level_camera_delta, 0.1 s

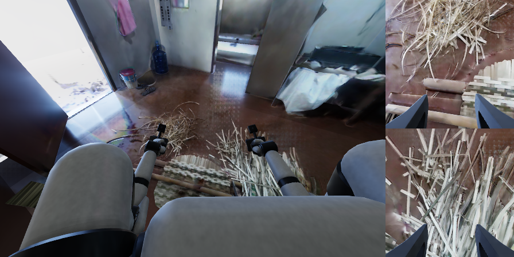R 359 643 508, 11 71 69, 97 -24 10, 42. L -208 634 514, -9 69 72, 96 25 -11, 42. Base. Camera 1083, -1 71 70, 100 1 0

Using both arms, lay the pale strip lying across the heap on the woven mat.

R521519488492491496498 L515515493494514505498
